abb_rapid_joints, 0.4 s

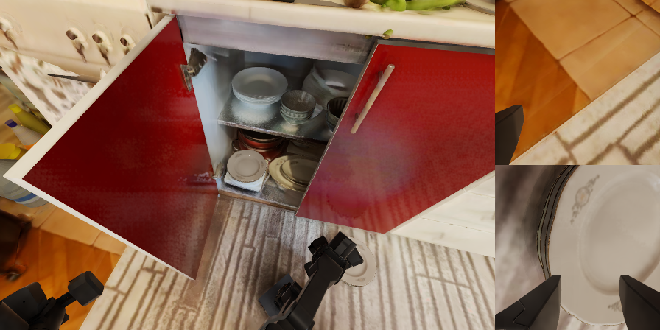R joints -81 56 21 -27 14 -67, -10 -453 42, -17 -50 -85, -26 -81 53, 31. L joints 1 70 73 -44 -1 -1, 353 232 284, 76 2 -65, 3 -100 0, 86. Camera 61 -107 856, 48 -34 -81, -58 -82 0
T_ROB_R: MoveAbsJ [-81.3,55.8,21.4,-26.9,13.9,-67.4], vmax, fine, tool0;
T_ROB_R: g_MoveTo 30.9;
T_ROB_L: MoveAbsJ [0.6,70.1,73.2,-43.6,-0.6,-1.2], vmax, fine, tool0;
T_ROB_L: g_MoveTo 86.0;

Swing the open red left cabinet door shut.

T_ROB_R: MoveAbsJ [-86.1,53.4,40.4,-48.6,7.6,-77.7], vmax, fine, tool0;
T_ROB_R: g_MoveTo 30.2;
